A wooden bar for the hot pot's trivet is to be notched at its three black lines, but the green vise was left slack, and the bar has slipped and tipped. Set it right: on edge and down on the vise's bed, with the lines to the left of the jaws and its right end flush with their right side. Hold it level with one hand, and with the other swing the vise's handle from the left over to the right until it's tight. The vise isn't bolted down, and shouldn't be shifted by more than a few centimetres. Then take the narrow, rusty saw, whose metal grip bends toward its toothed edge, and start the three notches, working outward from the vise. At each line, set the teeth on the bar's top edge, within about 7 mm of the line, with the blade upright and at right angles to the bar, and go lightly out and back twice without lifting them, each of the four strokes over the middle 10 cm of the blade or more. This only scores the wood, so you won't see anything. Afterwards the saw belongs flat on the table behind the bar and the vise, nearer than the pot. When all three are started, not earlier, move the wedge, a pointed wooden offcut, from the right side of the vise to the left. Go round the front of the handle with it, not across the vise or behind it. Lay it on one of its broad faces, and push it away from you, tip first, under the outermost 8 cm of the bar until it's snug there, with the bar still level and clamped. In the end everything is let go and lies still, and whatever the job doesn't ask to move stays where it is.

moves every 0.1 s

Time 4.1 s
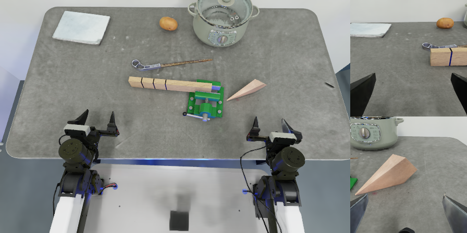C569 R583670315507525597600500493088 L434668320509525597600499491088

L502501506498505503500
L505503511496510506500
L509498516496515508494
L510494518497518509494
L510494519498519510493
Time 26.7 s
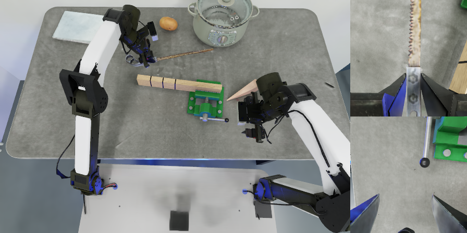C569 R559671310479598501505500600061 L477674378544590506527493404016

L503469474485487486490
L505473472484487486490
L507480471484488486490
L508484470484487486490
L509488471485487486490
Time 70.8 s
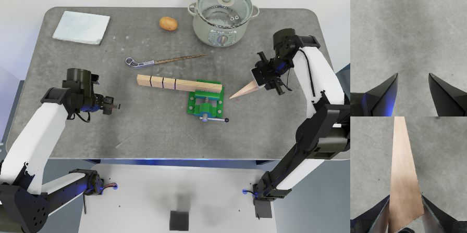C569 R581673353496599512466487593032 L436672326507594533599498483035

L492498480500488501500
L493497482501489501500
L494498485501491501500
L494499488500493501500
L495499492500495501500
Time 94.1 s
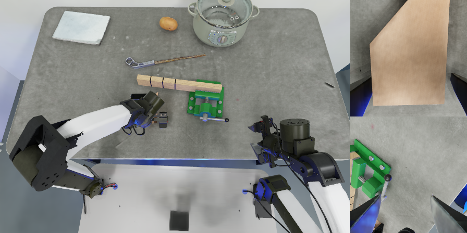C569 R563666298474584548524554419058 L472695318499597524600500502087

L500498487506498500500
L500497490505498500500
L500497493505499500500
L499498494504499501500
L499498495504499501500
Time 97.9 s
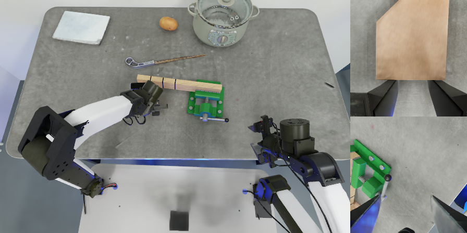C569 R563666298474584548524554419058 L471694333497594534600501505033

L502502507
L501502508
L501502508
L501502508
L502502505
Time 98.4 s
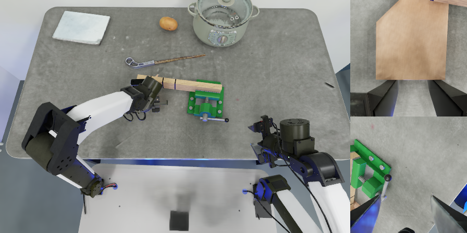C569 R563666298474584548524554419058 L471694336497594534600501505033

L502502502
L502502500
L501503500
L501503500
L502502500
L502502500
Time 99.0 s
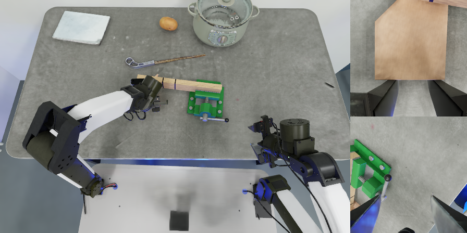C569 R563666298474584548524554419058 L472695337498594533600500505033

hold
hold
hold
hold
L499500503
L499500506
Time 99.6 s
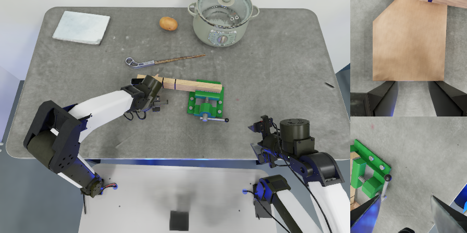C569 R563666298474584548524554419058 L472695337499594533600500504033

L500499507
L500499506
L499500507
L499500506
L499499508
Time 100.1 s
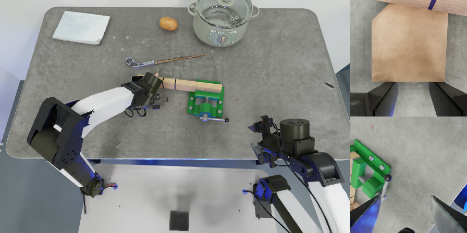C569 R563666298474584548524554419058 L472695339499595531600500504033

L499497511
L499497512503500500500
L499497515504500500500
L498497518505500500500
L498496519506500500500
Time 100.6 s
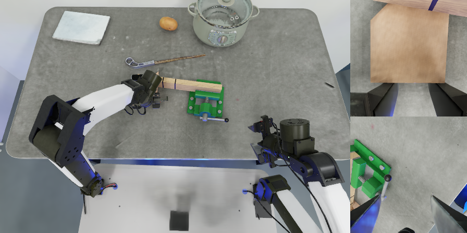C569 R563666298474584548524554419058 L472696340499596529600500503033

L500500500500500500500
L500500500
hold
hold
L500498491
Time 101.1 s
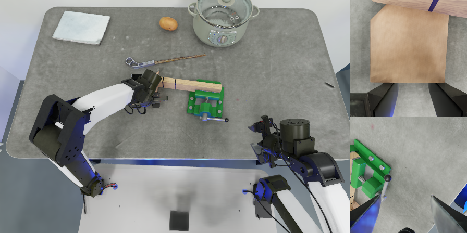C569 R563666298474584548524554419058 L472695340500596529600499503033

L501497481
L496483472500500500518
L491470469501500500518
L486459470500499501534
L482457469499499502526
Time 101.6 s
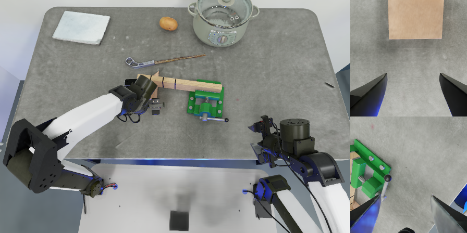C569 R563666298474584548524554419058 L469683328501595530600498502066

L483463474499499502527
L486470479499499502516
L492485487499499502508
L495494494
L497499498
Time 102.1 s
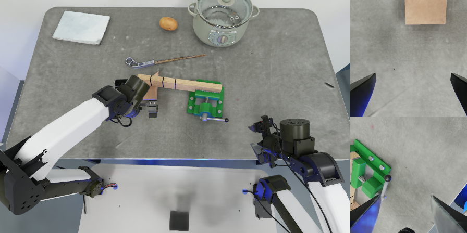C569 R563666298474584548524554419058 L465674322500596529600499502087

L498498499
L498499499
L498499499
L499498499
L499499499
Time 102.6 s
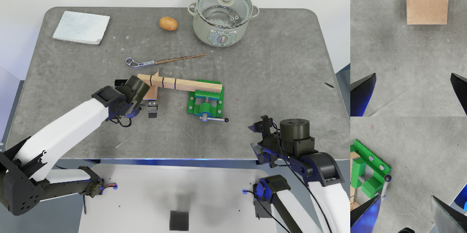C569 R563666298474584548524554419058 L465673322499596529600500503087

hold
hold
hold
hold
hold
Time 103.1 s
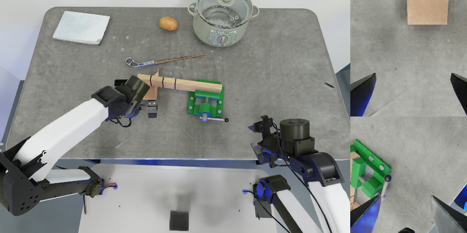C569 R563666298474584548524554419058 L464673322499596529600500503087

hold
hold
hold
hold
hold
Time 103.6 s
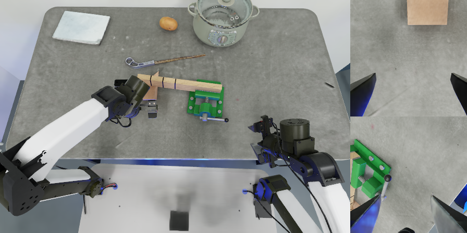C569 R563666298474584548524554419058 L464673322499596529600500503087

hold
hold
hold
hold
hold
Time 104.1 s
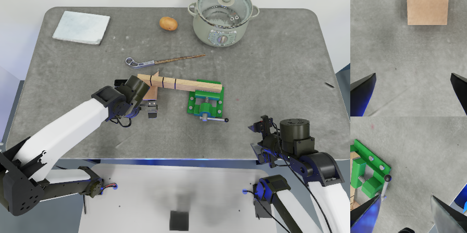C569 R563666298474584548524554419058 L464673322499596529600500503087

done
